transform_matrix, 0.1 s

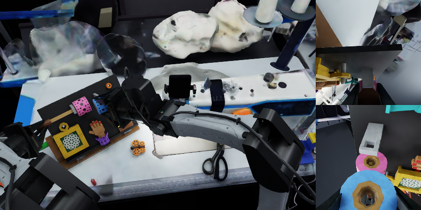R 363 217 204, 51 76 -40, -41 -20 -89, 48. L 331 395 174, 81 -37 -45, 55 27 79, 17. Camera -95 109 820, 58 -7 -81, -13 -99 0
right matrix: 0.757 -0.413 0.506 0.363 -0.616 -0.195 0.763 0.217 -0.216 -0.890 -0.402 0.204; gripper: 0.048
left matrix: 0.170 0.555 0.814 0.331 0.887 0.274 -0.372 0.395 -0.429 0.786 -0.445 0.174; gripper: 0.017

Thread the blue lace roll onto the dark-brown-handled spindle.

right matrix: 0.787 -0.389 0.478 0.366 -0.576 -0.189 0.795 0.223 -0.219 -0.902 -0.373 0.211; gripper: 0.034
left matrix: 0.170 0.554 0.815 0.331 0.888 0.273 -0.371 0.395 -0.428 0.786 -0.445 0.174; gripper: 0.012
